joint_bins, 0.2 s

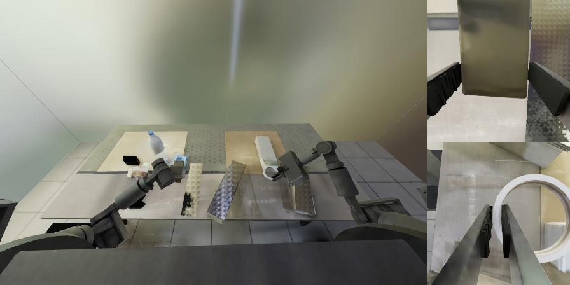R joints 118 -52 -91 -91 61 108 -62, 485 -358 146, 1 50 -87, 100 -1 0, 10. L joints 60 83 -47 -87 -5 100 -53, 552 249 79, 34 -1 -94, -3 -100 0, 71. Torso joints 174. Base. Camera 60 -2 871, 71 -1 -70, -2 -100 -1

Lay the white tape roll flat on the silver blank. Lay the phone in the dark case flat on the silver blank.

137 110 115 126 114 127 141 0 121 144 137 145 131 124 121 81 128 128 128 128
